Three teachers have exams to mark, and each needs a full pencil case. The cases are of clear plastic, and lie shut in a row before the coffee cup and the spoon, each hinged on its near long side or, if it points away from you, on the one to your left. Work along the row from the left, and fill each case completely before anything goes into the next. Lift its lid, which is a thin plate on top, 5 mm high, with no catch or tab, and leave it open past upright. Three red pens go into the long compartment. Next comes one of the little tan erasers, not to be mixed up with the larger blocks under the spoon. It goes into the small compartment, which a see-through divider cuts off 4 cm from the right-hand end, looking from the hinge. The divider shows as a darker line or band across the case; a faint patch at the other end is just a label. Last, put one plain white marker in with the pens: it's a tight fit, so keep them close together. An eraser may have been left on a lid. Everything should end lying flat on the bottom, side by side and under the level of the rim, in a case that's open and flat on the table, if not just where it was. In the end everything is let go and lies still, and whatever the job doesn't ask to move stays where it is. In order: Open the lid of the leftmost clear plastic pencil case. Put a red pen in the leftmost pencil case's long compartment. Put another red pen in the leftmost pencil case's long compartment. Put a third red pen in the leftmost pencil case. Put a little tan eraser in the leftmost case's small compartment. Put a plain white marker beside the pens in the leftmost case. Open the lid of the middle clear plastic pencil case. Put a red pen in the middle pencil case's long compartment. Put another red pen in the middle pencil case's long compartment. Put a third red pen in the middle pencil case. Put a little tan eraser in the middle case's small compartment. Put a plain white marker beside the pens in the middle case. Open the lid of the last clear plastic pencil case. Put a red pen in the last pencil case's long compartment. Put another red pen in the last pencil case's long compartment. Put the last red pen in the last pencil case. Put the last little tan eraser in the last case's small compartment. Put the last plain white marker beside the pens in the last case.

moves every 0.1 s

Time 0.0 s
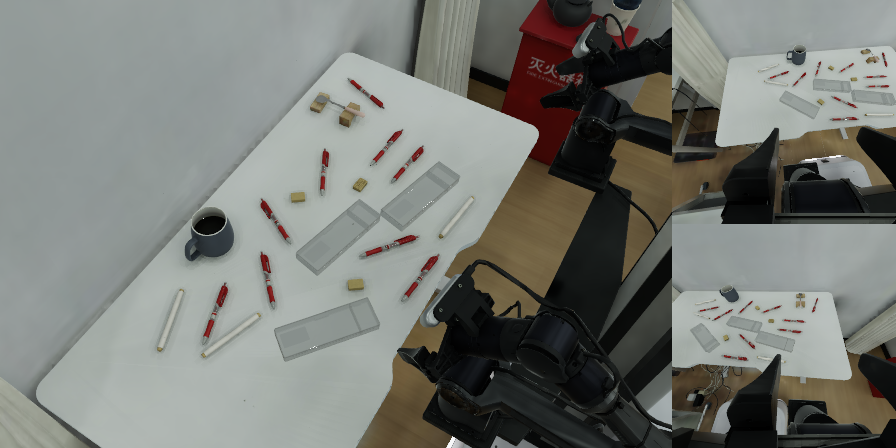C555 R606723489432566532545503589100 L533724360443569545561500579100

L495495506500498493500
L490491513499496487500
L484488519500494483500
L480487523501492482500
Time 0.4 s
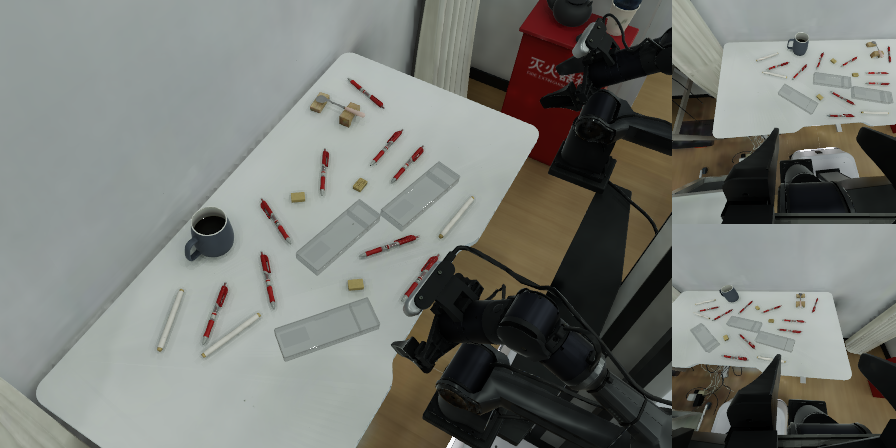C555 R606723489432566532545503589100 L530723363452578540558494581100

L477490526501491481500
L475493528501491481500
L473497529501490481495
L471501529501489482495
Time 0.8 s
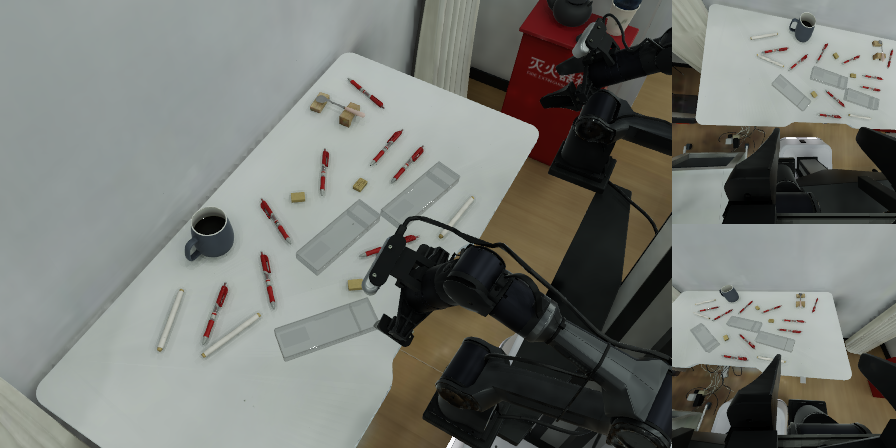C555 R606723489432566532545503589100 L522721371467588535546483587097

L469506527499489483500
L469510528499489483500
L470513528500488483500
L470516527500488484500
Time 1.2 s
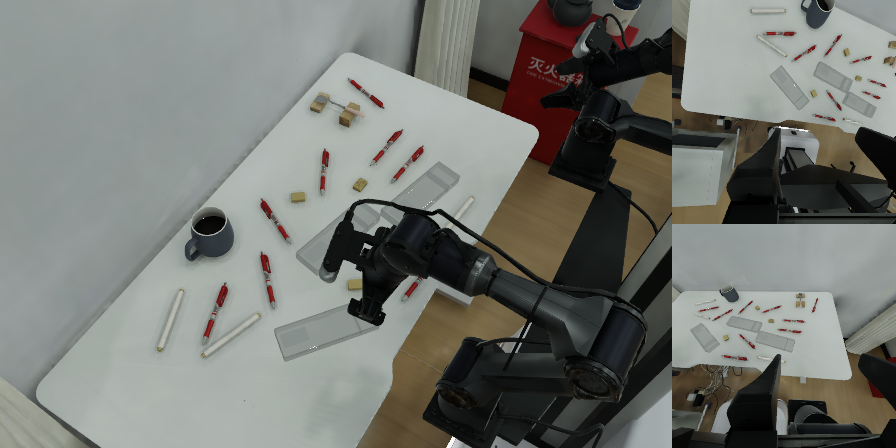C555 R606723489432566532545503589100 L513725378480594529535479591096

L471519525500488485500
L472522524499489485500
L474525522499489486500
L475526521499488487500
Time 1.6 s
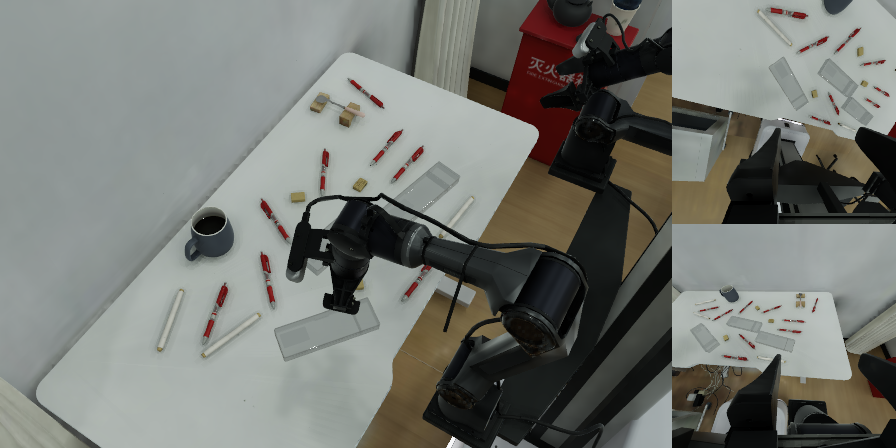C555 R606723489432566532545503589100 L504734386497597523518478596096

L476528519499488487493
L477530518499488487493
L479532517498488488500
L481533516498489488500
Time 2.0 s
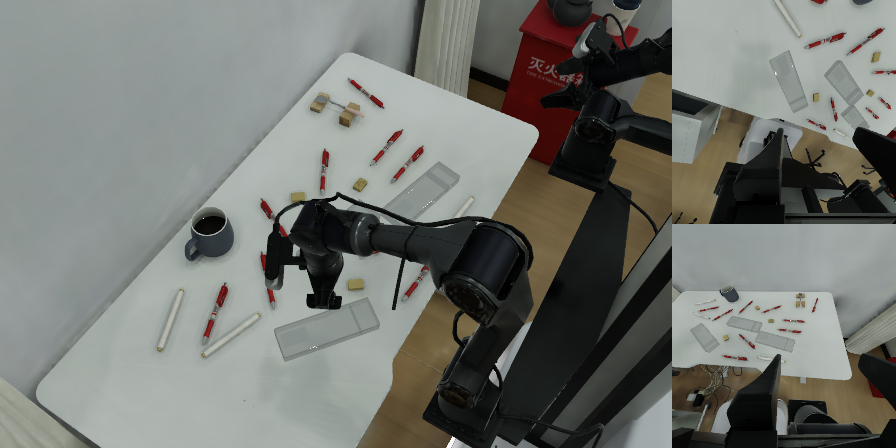C555 R606723489432566532545503589100 L497745392508598520504480598090

L482534514498489489500
L483535513498489489500
L485537512497488490500
L487537511497488490500
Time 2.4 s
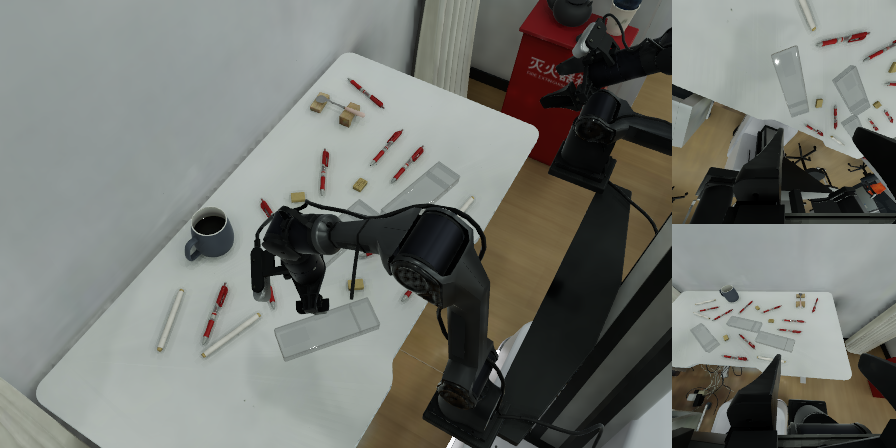C555 R606723489432566532545503589100 L493755395518597517493484598090

L489538509497489490500
L490539508497489490500
L492539506497489490500
L494539506496489490500
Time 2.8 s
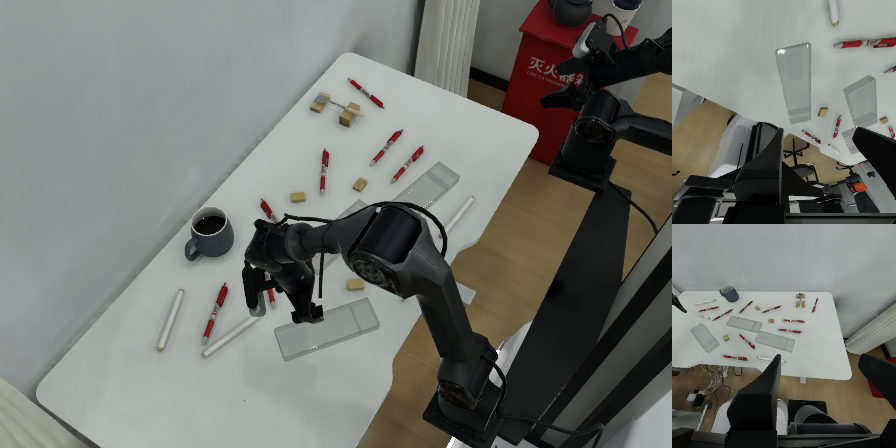C555 R606723489432566532545503589100 L490771397528595514480491598090

L496539505496489491500
L497540504496489491500
L498527502498492494500
L499524501498493495494
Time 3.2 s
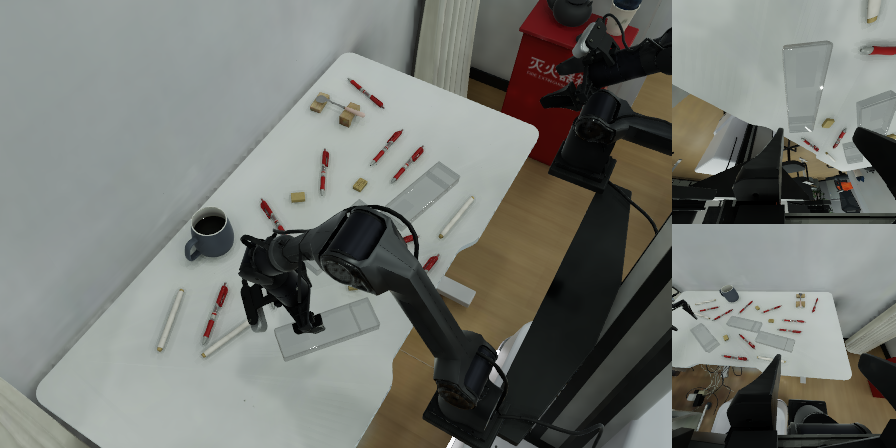C555 R606723489432566532545503589100 L489782398535593512471498596088

L499522502498493495494
L499523502497493495500
L500516501498494496500
L502513502499496498500
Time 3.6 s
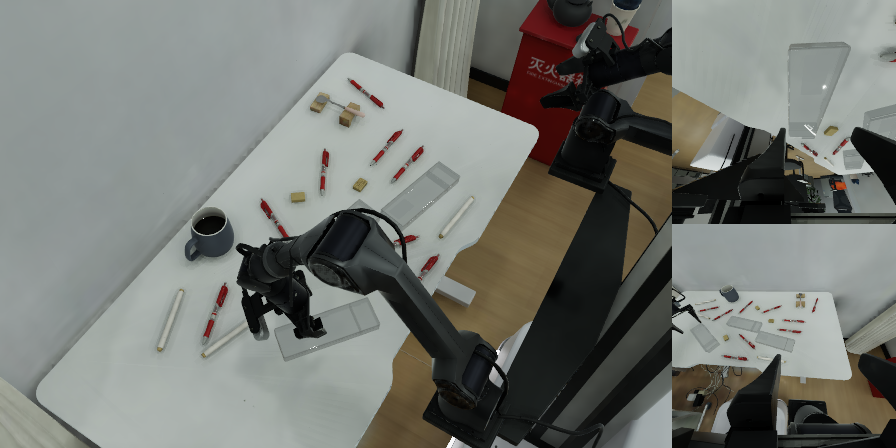C555 R606723489432566532545503589100 L490789398539592511467502594085

L504511503
L505511503
L507510502
L509509502
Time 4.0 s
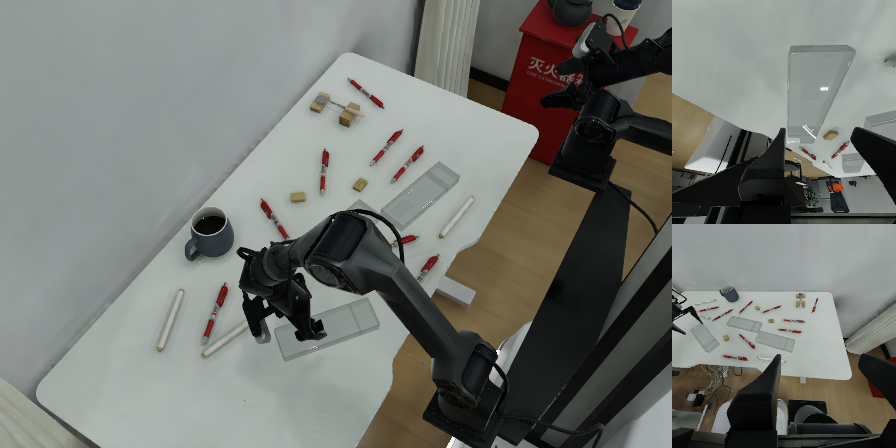C555 R606723489432566532545503589100 L490792398537592512465502594085

L510509502
L510509503500500498500
L510509503
L508506502
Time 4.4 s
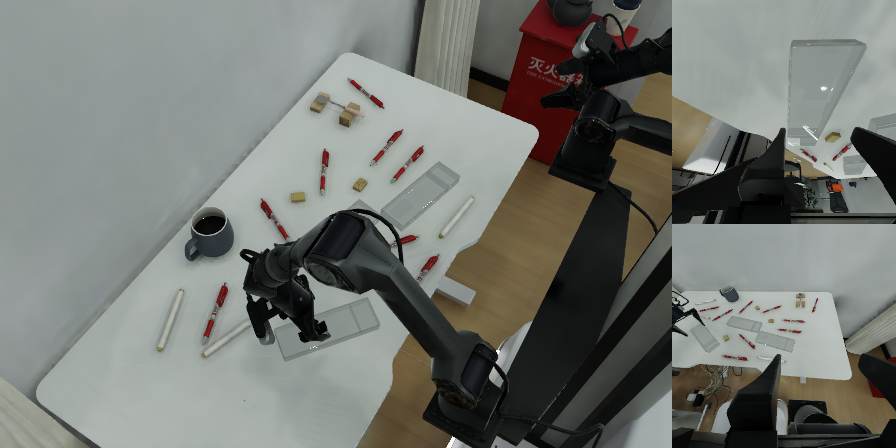C555 R606723489432566532545503589100 L491794398538592512465502594085

L507504501
L505502501
L505502501
L505502501
L505502501
L504501501
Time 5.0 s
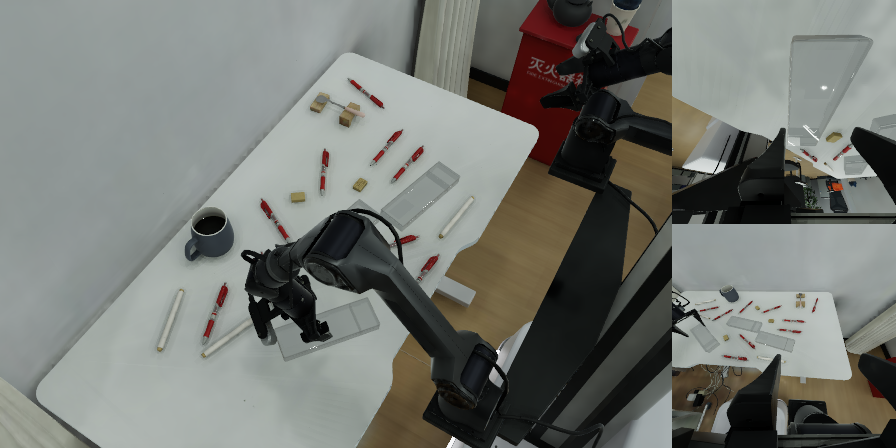C555 R606723489432566532545503589100 L492795399538592512465502594085

L503501500
hold
hold
hold
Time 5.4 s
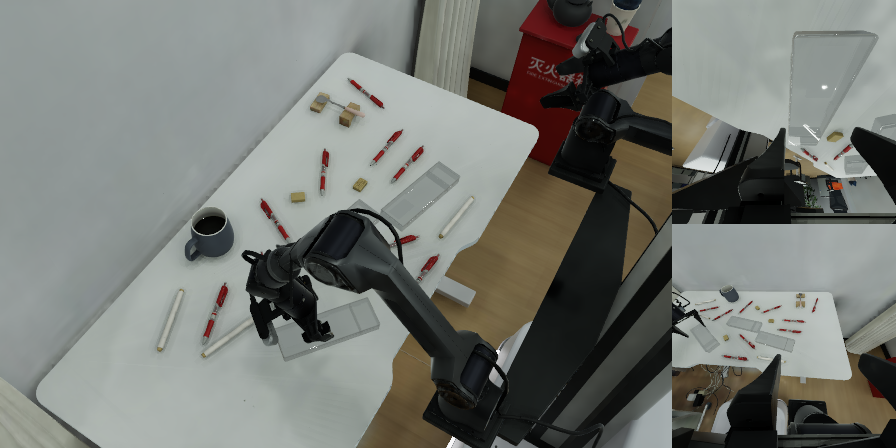C555 R606723489432566532545503589100 L493795399539591512465503593085

hold
L504506501501500500500
L508511501
L509513502502500501500
L508512502
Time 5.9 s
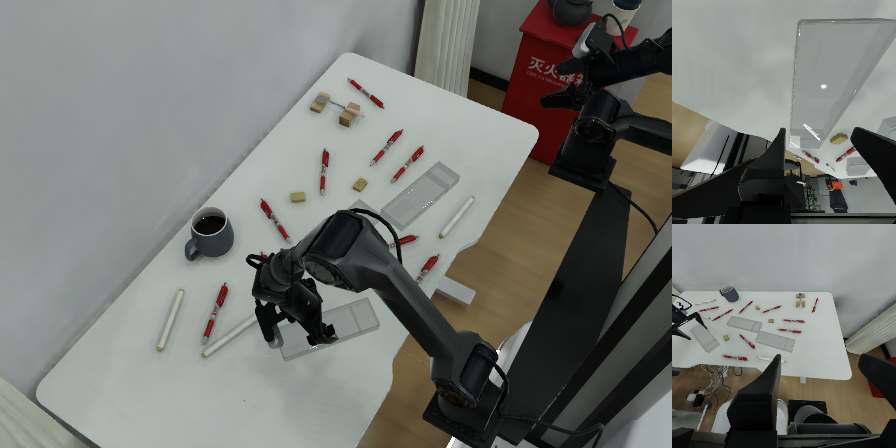C555 R606723489432566532545503589100 L495798399539591513465501594085

L506510502
L504507501
L504507501
L504507501
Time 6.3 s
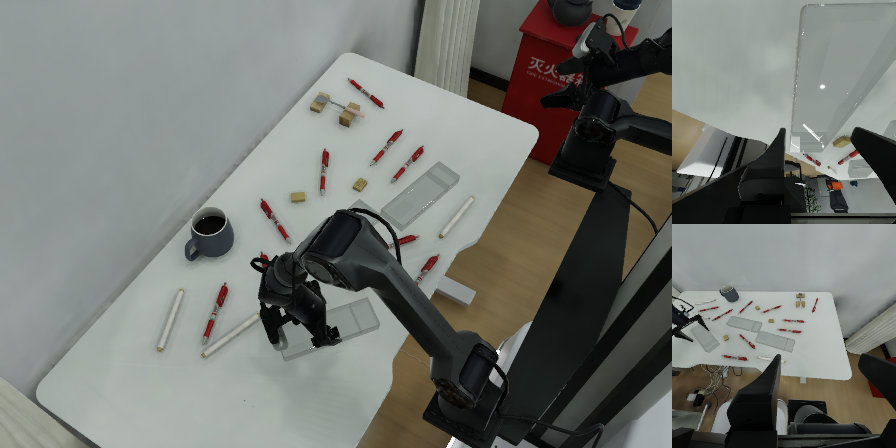C555 R606723489432566532545503589100 L497801399538591514465501594085

L504507501
L503505501
L501503501
hold
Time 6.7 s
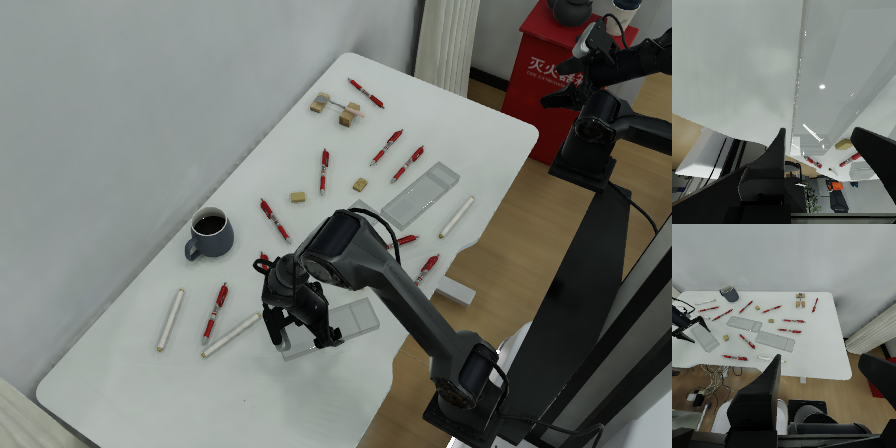C555 R606723489432566532545503589100 L498802400538591514465501594085

hold
hold
hold
L500500500501500500483
L500500500501500500483
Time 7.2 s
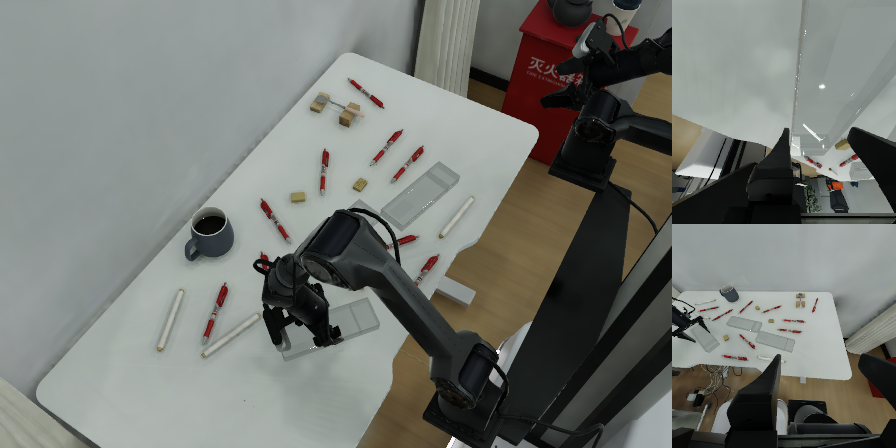C555 R606723489432566532545503589100 L498802400538591514465500594076

L500500500501500500492
hold
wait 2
L499502499498500499500
L498503499496500499500
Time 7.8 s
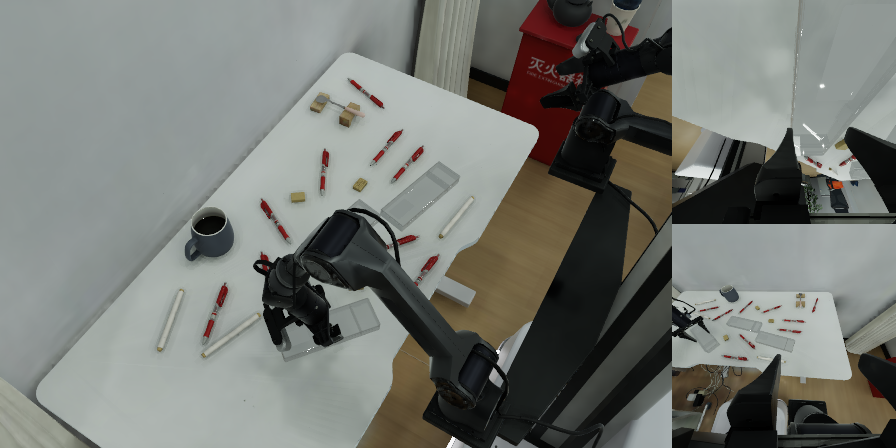C555 R606723489432566532545503589100 L498803400538591515465500594068

L498502500497500499500
hold
L500499501499501500493
L500499501499501500493
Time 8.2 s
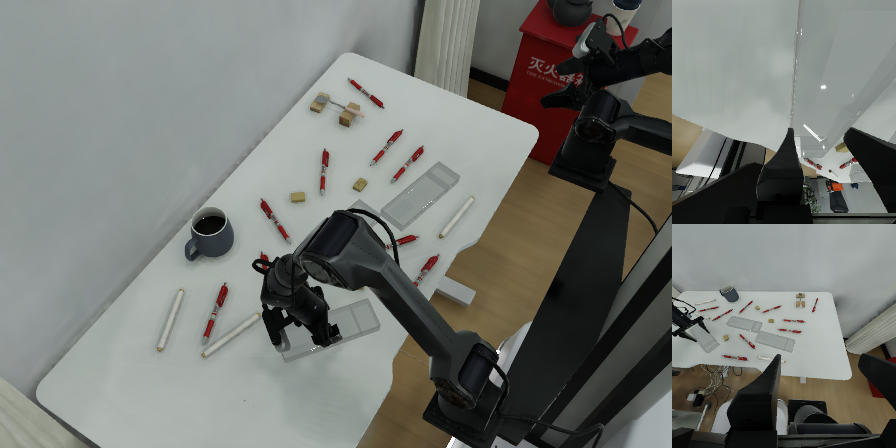C555 R606723489432566532545503589100 L498803400539591513464502593066

L500500501499501500495
L500499501499500500495
L500500500500500500495
L500500500500500500505
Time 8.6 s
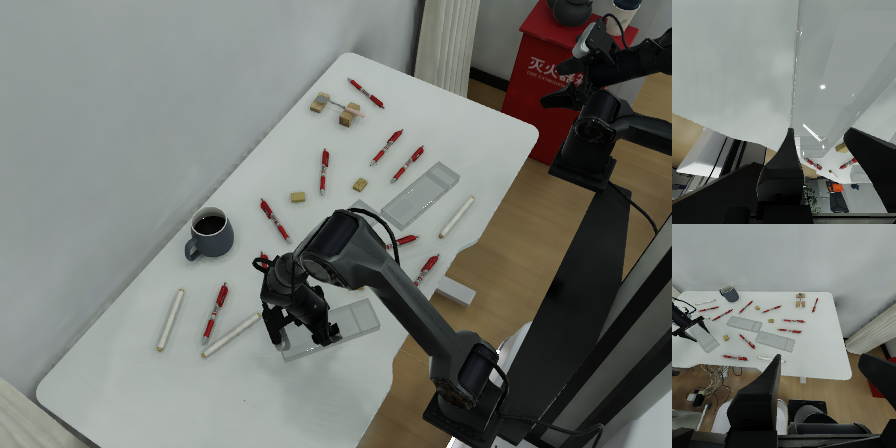C555 R606723489432566532545503589100 L498803400539591512464503593066

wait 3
L499496499508500503500
L499493498516499506500
L498490498522499509500
L496488497523498510500
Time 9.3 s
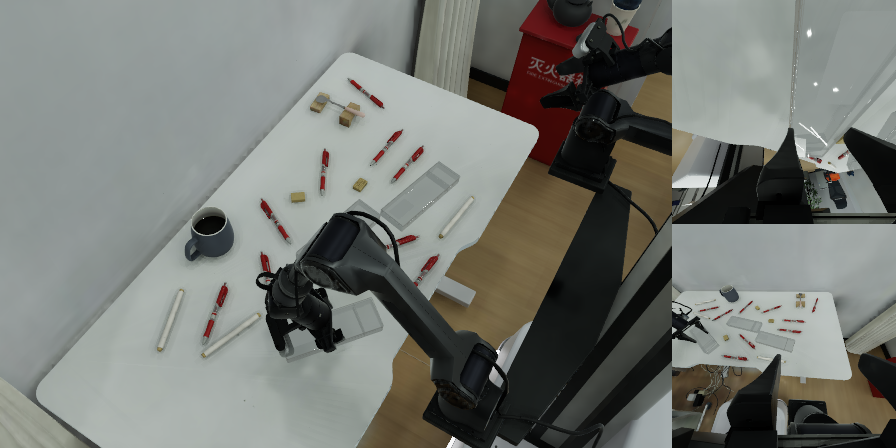C555 R606723489432566532545503589100 L499802399535590527465486593066

L496488498524499511500
L496488498524499511500
L497490497524499511500
L497491496523499511500
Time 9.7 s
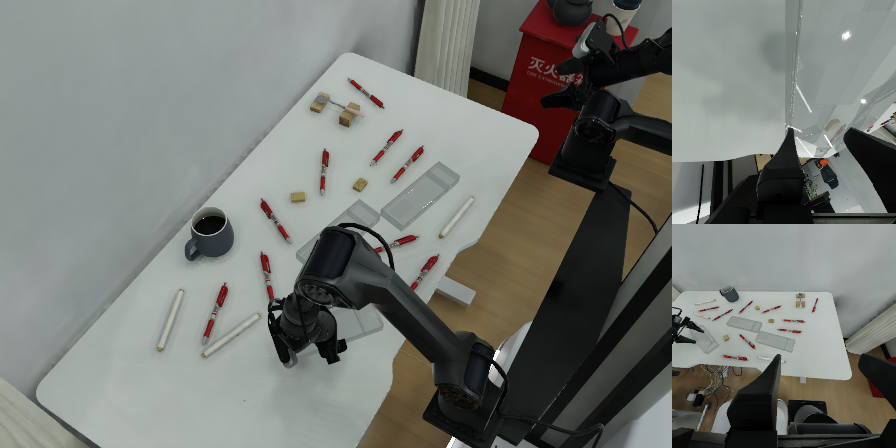C555 R606723489432566532545503589100 L500799398526583550467459585066

L498491496524499511500
L499492497524499510500
L500492496524499510500
L501492496524499510500
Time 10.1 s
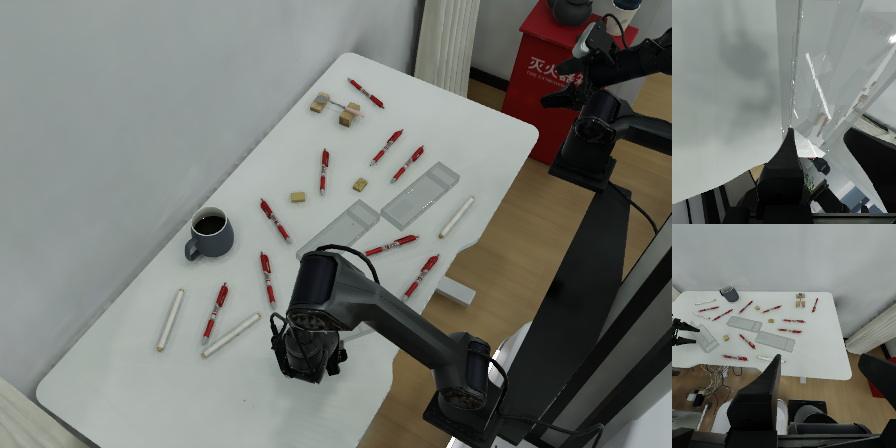C555 R606723489432566532545503589100 L499797397518569570473435571066

L501492495525500511500
L501492495525499511500
L500493497517499507500
L500494499509499504500
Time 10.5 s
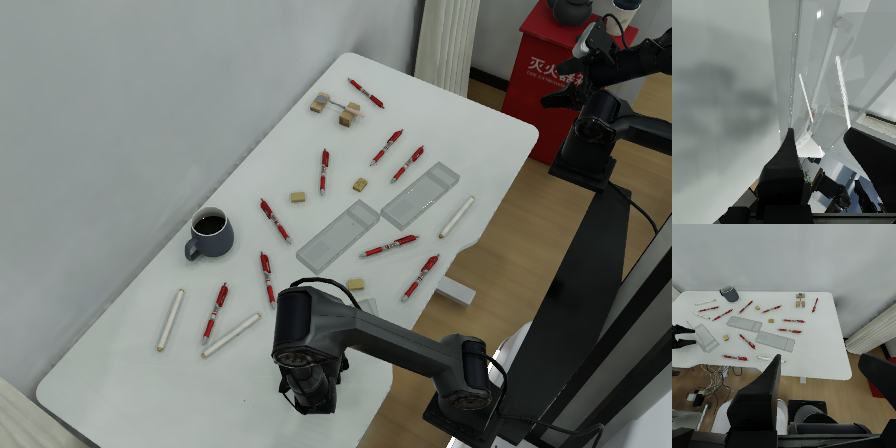C555 R606723489432566532545503589100 L499796395512554583479419555066

L499495500504499502500
L500496500503499501500
L500496500
L500497500
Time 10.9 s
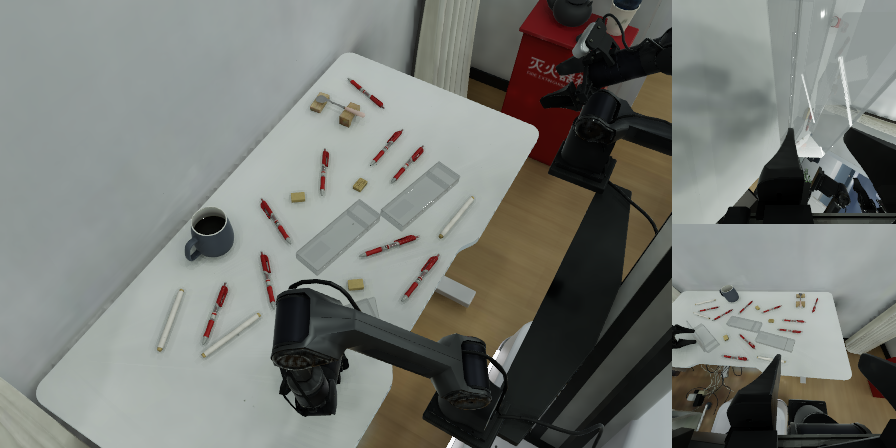C555 R606723489432566532545503589100 L499795395512552585480418553066

L500497500
hold
hold
hold
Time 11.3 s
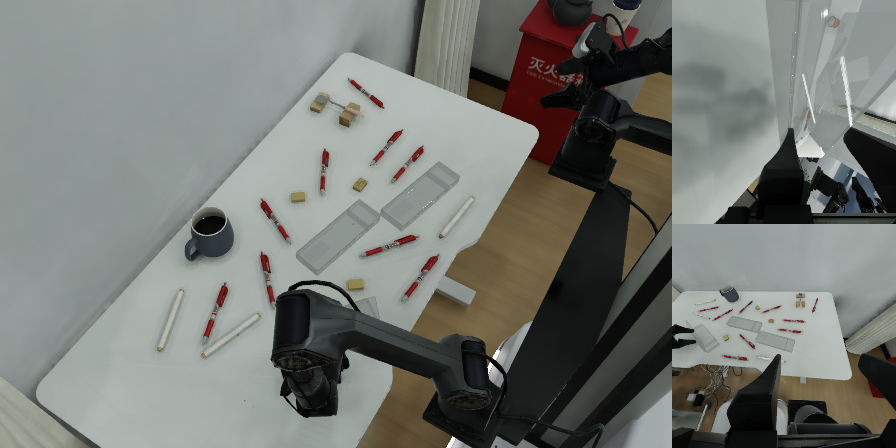C555 R606723489432566532545503589100 L499795395511551585480417552066

hold
hold
L500500500500500500515
L500500500500500500515
L499503504494501498509
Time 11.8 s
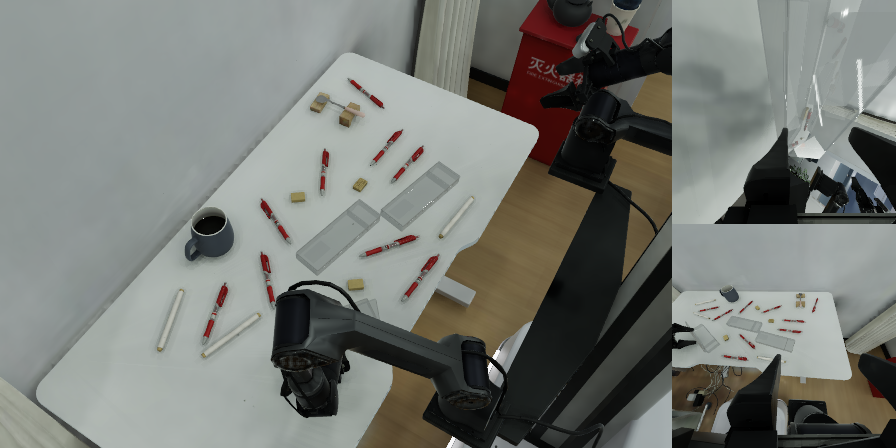C555 R606723489432566532545503589100 L499795396511551585480417552079

L497507507488501496500
L496509507481501494500
L494510505477500493500
L494510502475499493500
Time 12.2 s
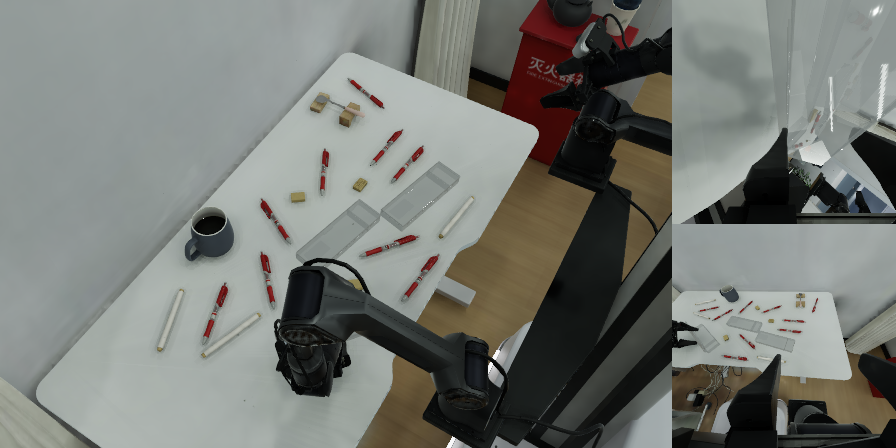C555 R606723489432566532545503589100 L500797398516565575473430566080

L495511500475500493500
L496508497475500493500
L497505495475500493500
L496500495475500493488
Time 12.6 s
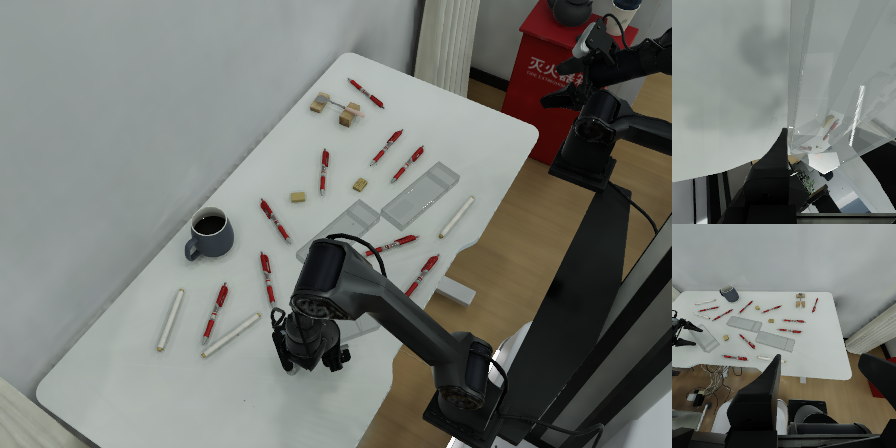C555 R606723489432566532545503589100 L500799397525580555467453582077

L494496497475500494488
L493494500475500494481
L492494502475500494486
L493496501475499494482
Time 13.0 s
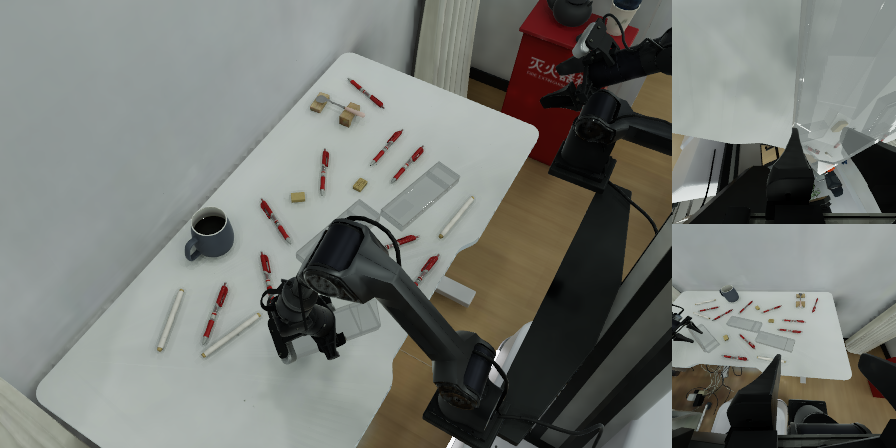C555 R606723489432566532545503589100 L500798397534588532466480592053

L495496501476499494488
L496496500476499494485
L497497500476500494490
L497499500484500496485
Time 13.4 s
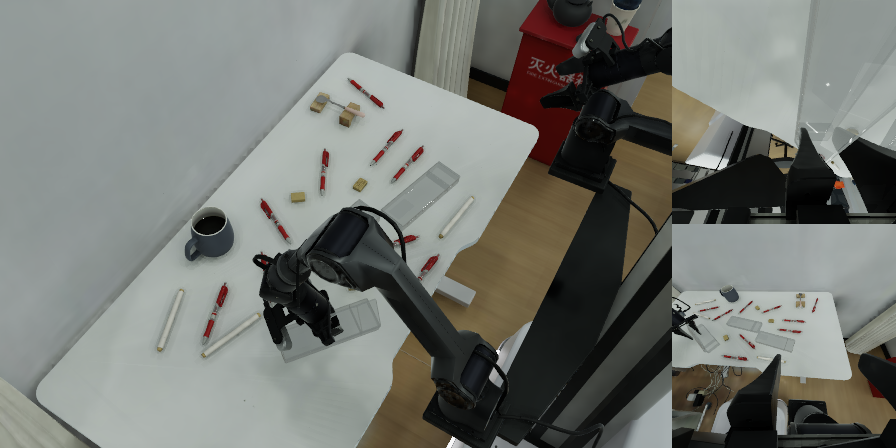C555 R606723489432566532545503589100 L500796397542590509465507593034

L497500500491499499489
L496501501497500501495
L495501503
L495501504
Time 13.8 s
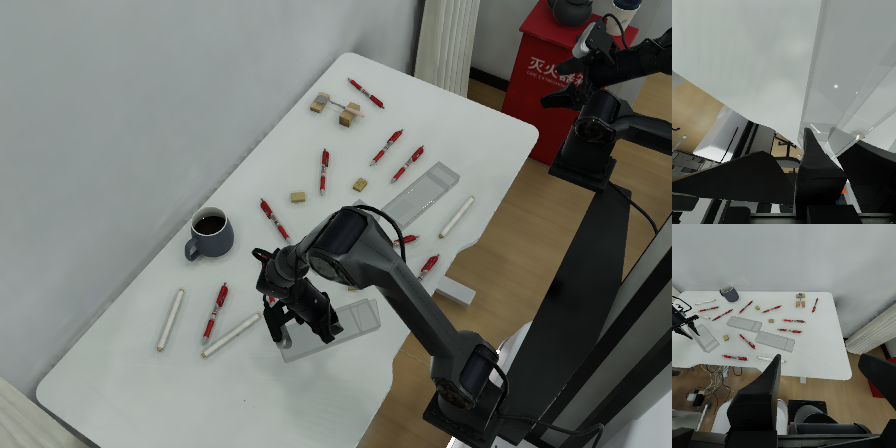C555 R606723489432566532545503589100 L500796396544590504465512593026

L495501504
L496498499508499505494
L498494494515499508494
L500492490521499510491
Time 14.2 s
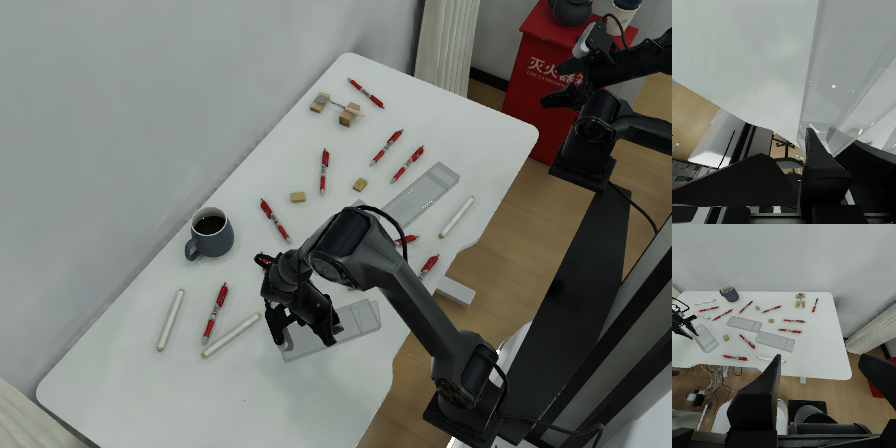C555 R606723489432566532545503589100 L501796396541591509465506594021

L500491487523499511494
L499493487524499512492
L500494486523500512494
L500497486521500511500
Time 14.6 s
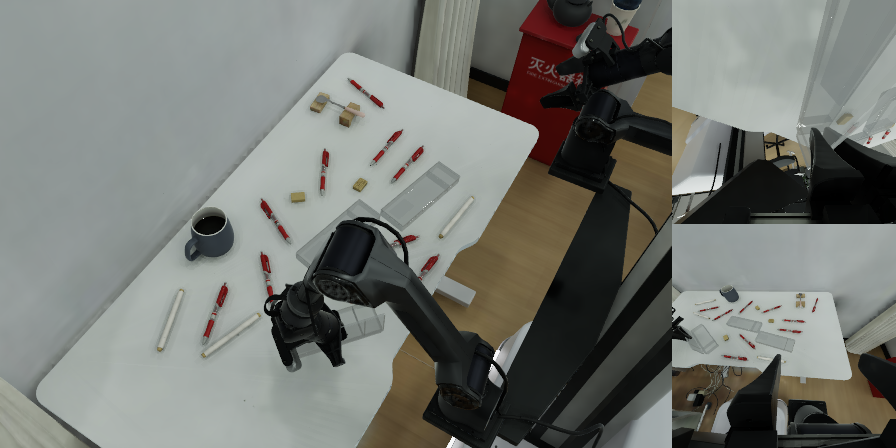C555 R606723489432566532545503589100 L503793390532587536465476590010

L500499488518500510500
L500500490514500508500
L500501492510500506500
L501502492509500505500
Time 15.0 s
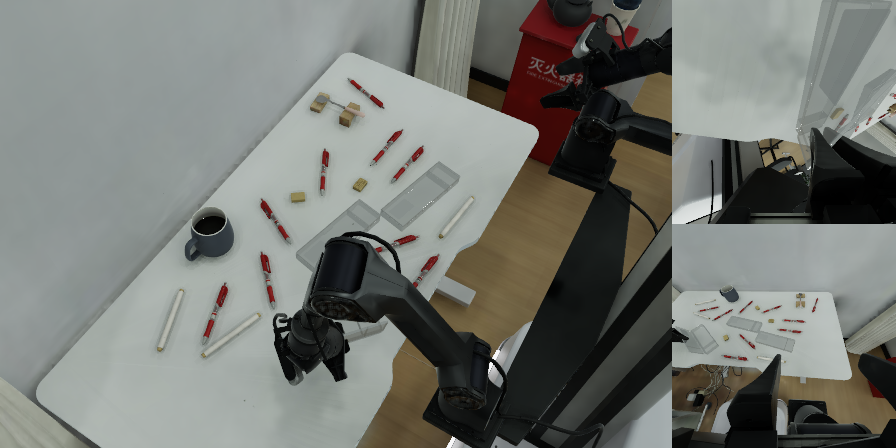C555 R606723489432566532545503589100 L502793388525583550468459585010

L503503492510500504500
L504503492512500505500
L505503493512500505500
L504501496508500503500
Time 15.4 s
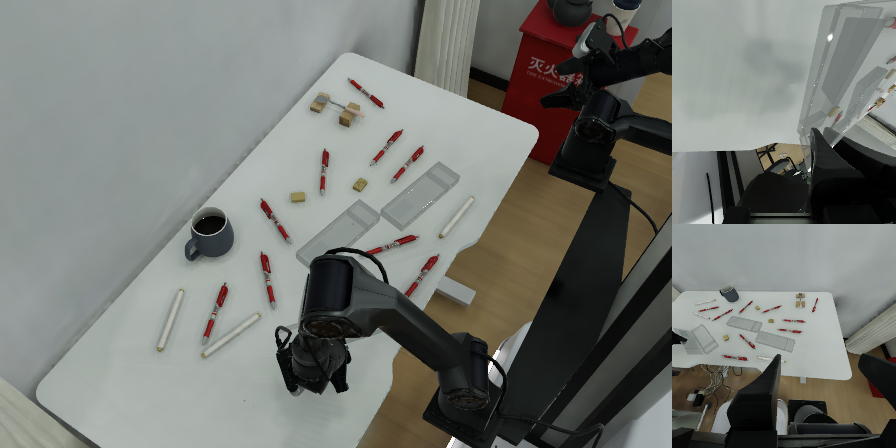C555 R606723489432566532545503589100 L503794385521578559470448580010

L503500498505500502500
L502499500
L502499500
L502499500
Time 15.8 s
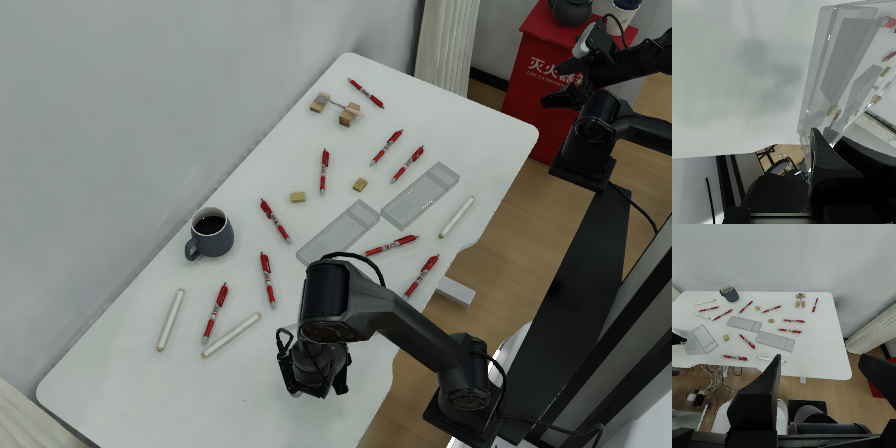C555 R606723489432566532545503589100 L503794385520577561471445579010

L503499499
L502500499
hold
hold
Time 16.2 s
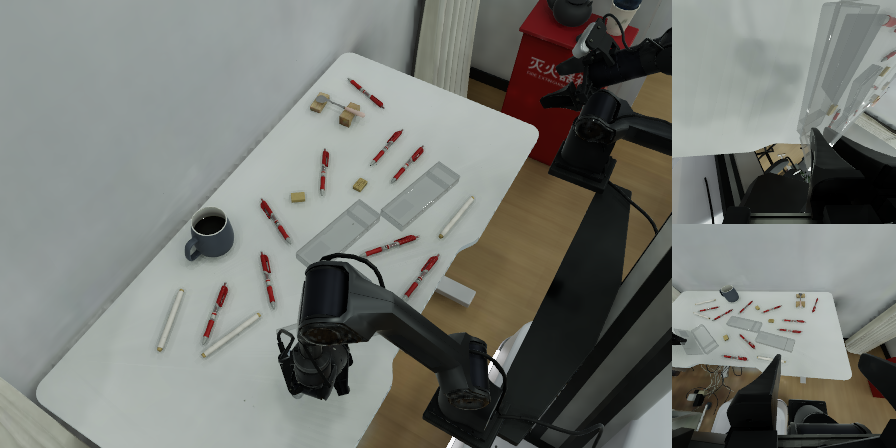C555 R606723489432566532545503589100 L503794385520576562471445578010

hold
hold
L500499500499500500507
L500498499499500500507
L497491494
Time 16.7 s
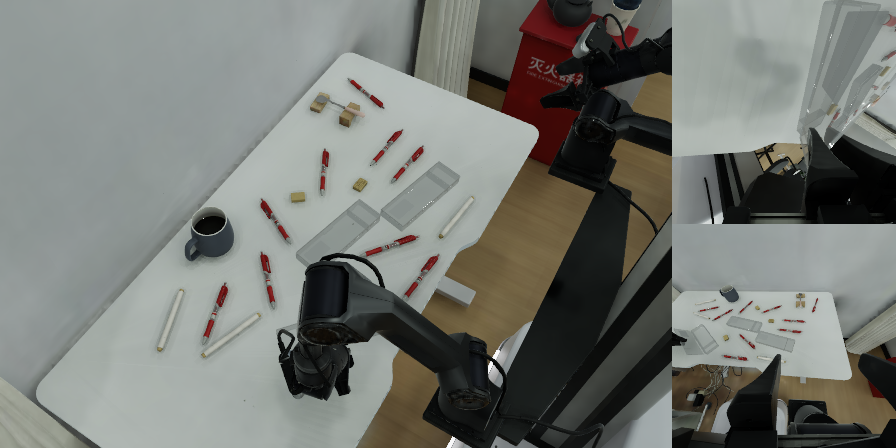C555 R606723489432566532545503589100 L503794385520576562470445578016

L494485488
L492476481
L491471477
L489469485499504504500
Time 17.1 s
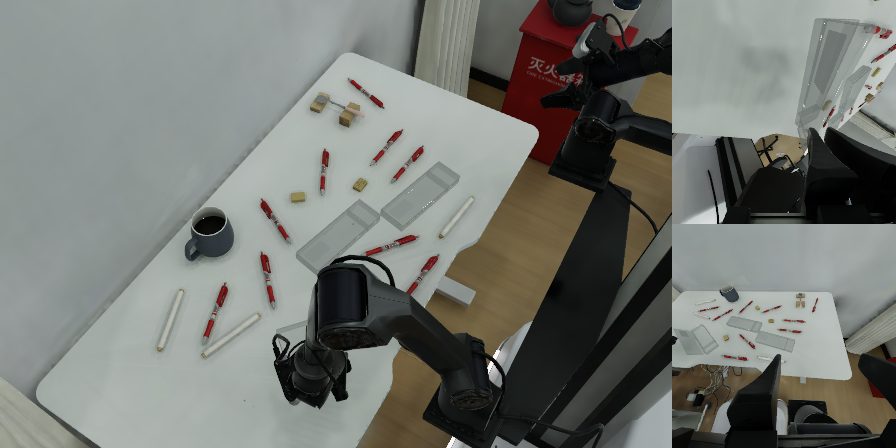C555 R606723489432566532545503589100 L502788380520576562469445578016

L488469494499508507500
L482475507498512512508
L480481516497515515508
L478490523496517517500
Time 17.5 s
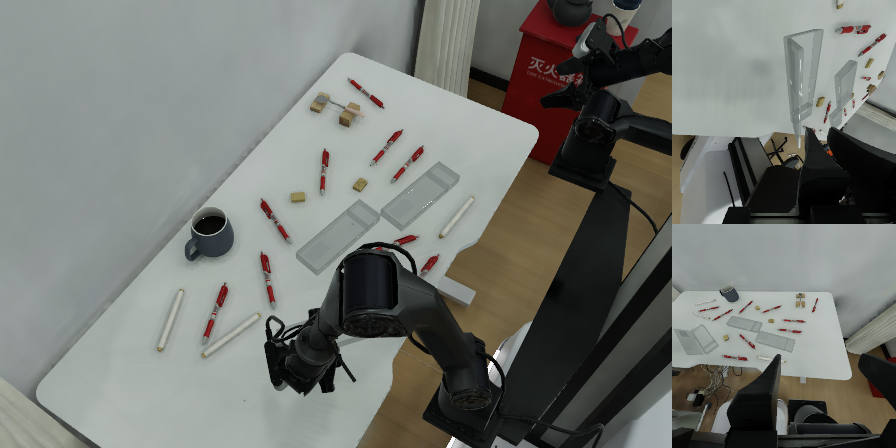C555 R606723489432566532545503589100 L498779381520579558486443581023

L477497525496517518500
L475503524496518519500
L474505524495519520500
L473506525495519519507
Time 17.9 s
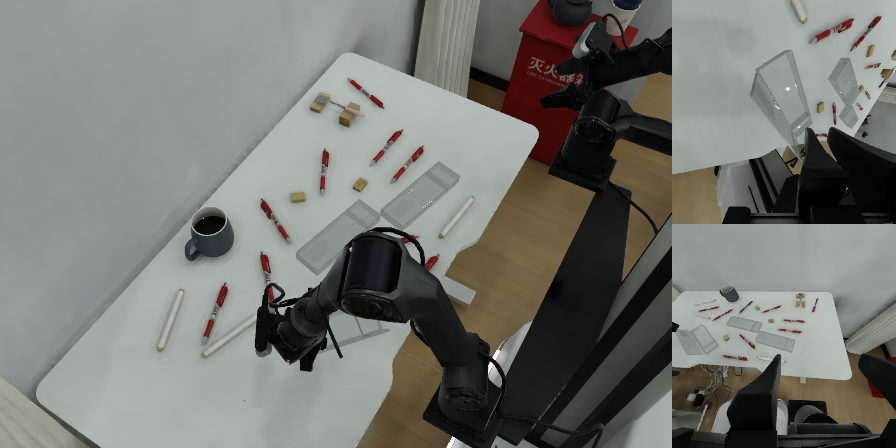C555 R606723489432566532545503589100 L492780390516584552513446583025

L474506525495519518507
L474506525495519518500
L475506525495520518500
L474507525495520518500
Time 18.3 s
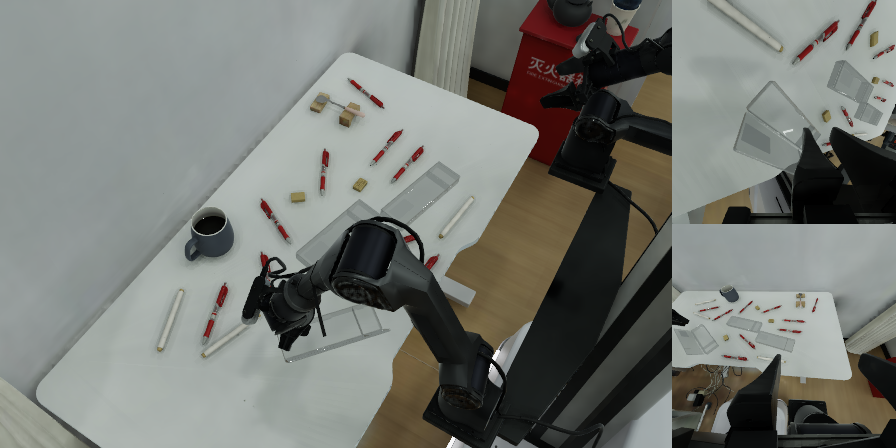C555 R606723489432566532545503589100 L486783398512588545539454580029

L474508525495520517500
L473509526494520517500
L473510527494520517500
L473511527494520516500
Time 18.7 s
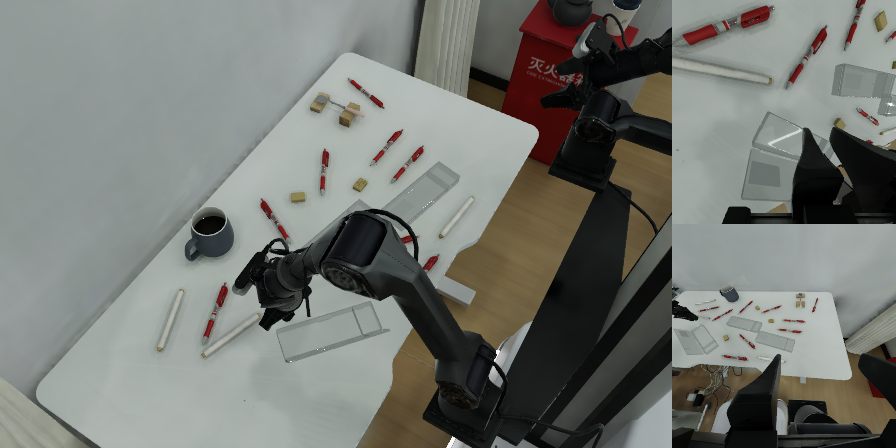C555 R606723489432566532545503589100 L479787406508592538563466570029

L473511527494520516500
L474510528494520515500
L475510529494520515500
L474509529494520515500
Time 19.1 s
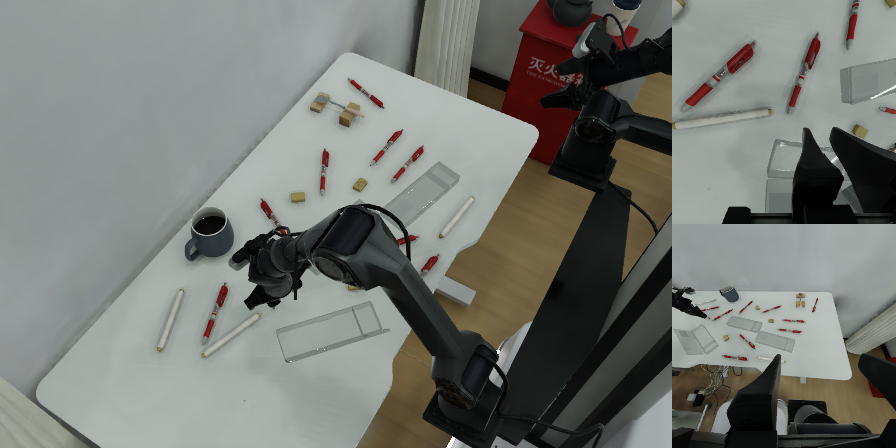C555 R606723489432566532545503589100 L473792414505595529582479553029

L474509528495520514500
L480504521497513511500
L483504519497511509500
L484504519497510508500
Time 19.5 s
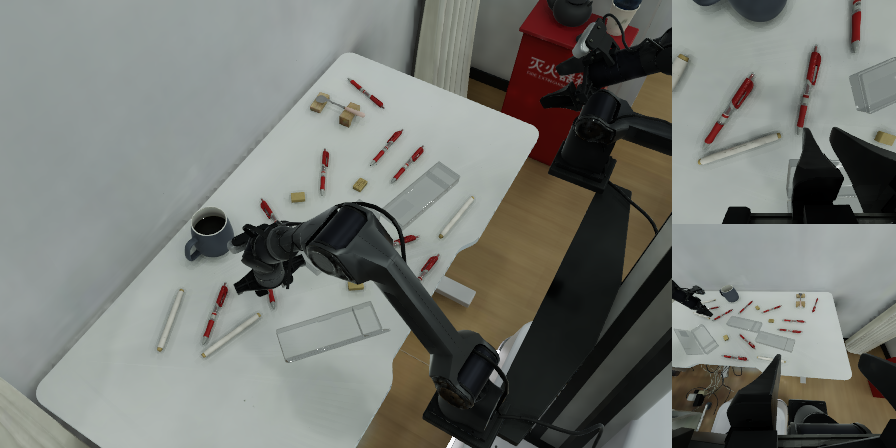C555 R606723489432566532545503589100 L468796419500597524591490540029

L485504520498510508500
L489501515499507506500
L491500514499506505500
L491500513499505505500
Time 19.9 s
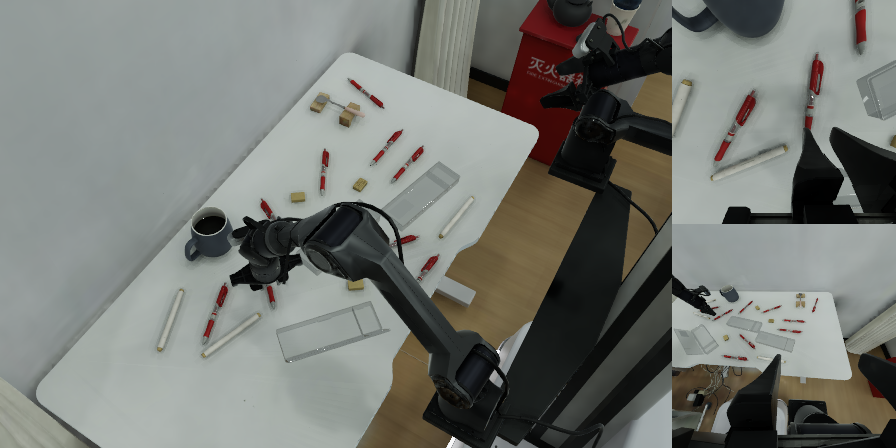C555 R606723489432566532545503589100 L466798422498598521595495532029

L491500514499505505500
L491500514500505505500
L491499513500505504500
L491499513500505504500
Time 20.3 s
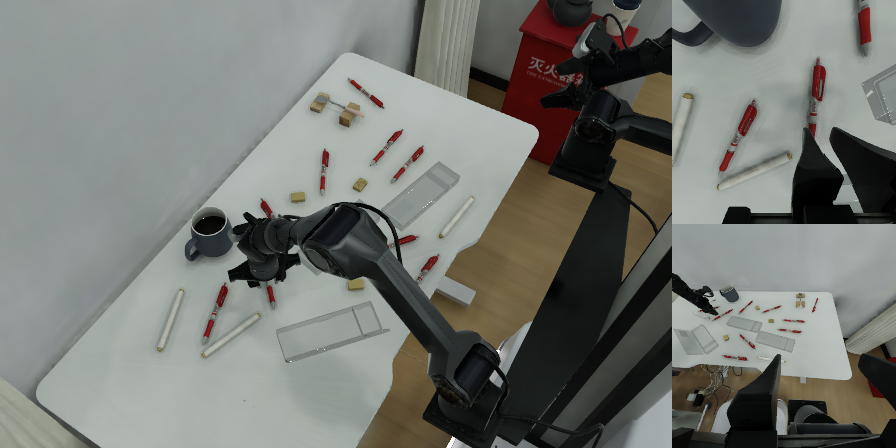C555 R606723489432566532545503589100 L464800424497598520596497528029

L492498512500504504500
L494497510501503504500
L495496509501502504500
L495495508501501503500
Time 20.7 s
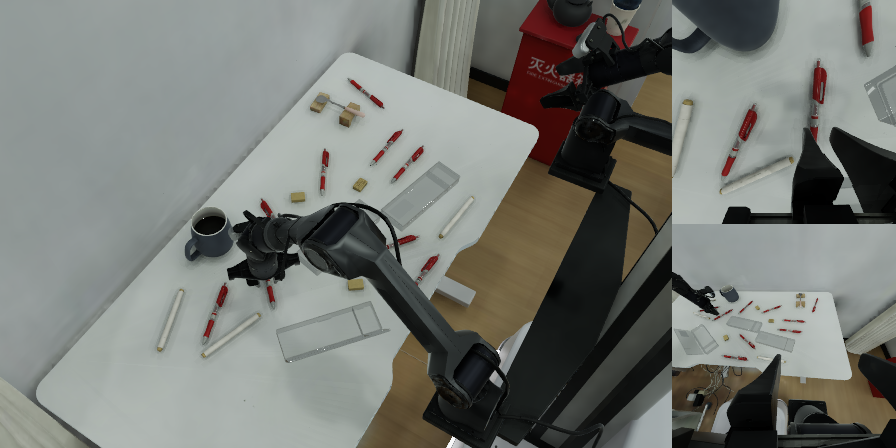C555 R606723489432566532545503589100 L464801425497598519597498525029

L496495508501501503500
L495494508501501503500
L495494508502501503500
L496495506
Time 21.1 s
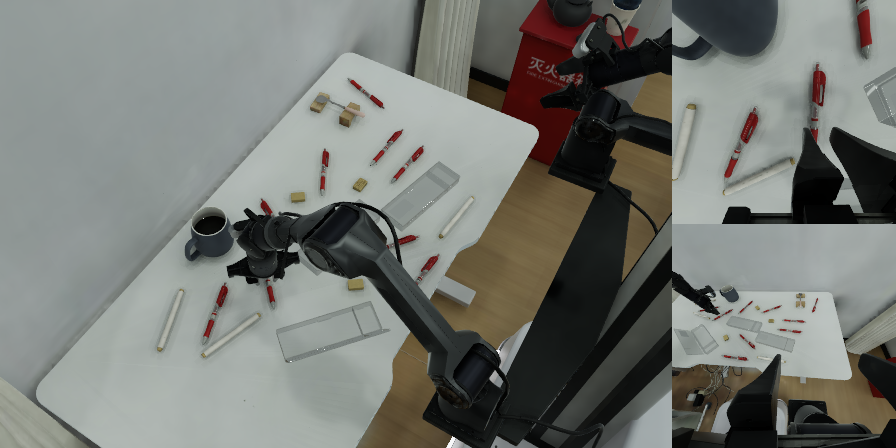C555 R606723489432566532545503589100 L464800426496598519597499524029

L497497504
L497497503
L498497503
L498498502
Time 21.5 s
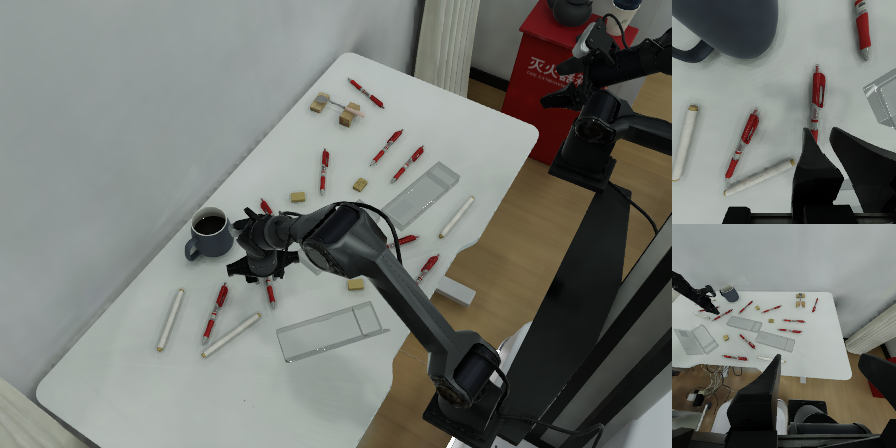C555 R606723489432566532545503589100 L463800427496598519597499523029

L499498501
L499499501
hold
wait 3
L500513506
